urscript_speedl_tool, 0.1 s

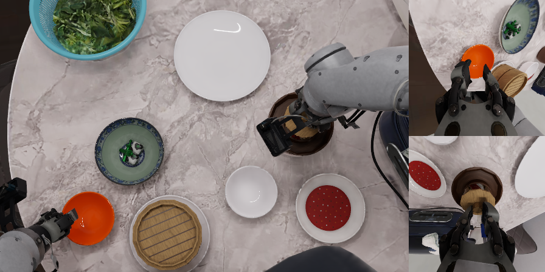R 208 1005 269, -2 100 2, -49 -2 87, 21. L -280 1050 67, 21 89 40, 82 -38 43, 24. Camera 1153, 0 98 22, 100 0 0

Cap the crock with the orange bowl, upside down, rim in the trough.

speedl(in_tool([0.000, -0.010, 0.019, 0.00, 0.00, 0.00]), a=5) # right
rq_move(243) # right
speedl(in_tool([-0.046, -0.083, 0.010, 0.41, 0.13, 0.32]), a=5) # left
rq_move(205) # left
